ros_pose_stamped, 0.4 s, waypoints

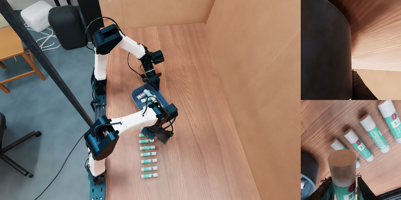R 270 -68 101, -16 11 -98, -62 -79 2, 22. L 342 208 58, 28 -70 -66, 87 47 -13, 4. Camera 242 -423 1034, 5 50 -87, 99 -10 -1
right_pose: {position: {x: 0.2699, y: -0.0678, z: 0.1013}, orientation: {x: -0.940, y: 0.327, z: 0.094, w: 0.024}}
right_gripper: {position: 0.0220}
left_pose: {position: {x: 0.3422, y: 0.2077, z: 0.0579}, orientation: {x: 0.444, y: 0.795, z: -0.261, w: 0.321}}
left_gripper: {position: 0.0039}

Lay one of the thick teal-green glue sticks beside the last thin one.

right_pose: {position: {x: 0.2620, y: -0.2358, z: 0.0890}, orientation: {x: -0.993, y: 0.085, z: 0.084, w: 0.010}}
right_gripper: {position: 0.0165}
left_pose: {position: {x: 0.3394, y: 0.2069, z: 0.0540}, orientation: {x: 0.446, y: 0.797, z: -0.261, w: 0.313}}
left_gripper: {position: 0.0000}
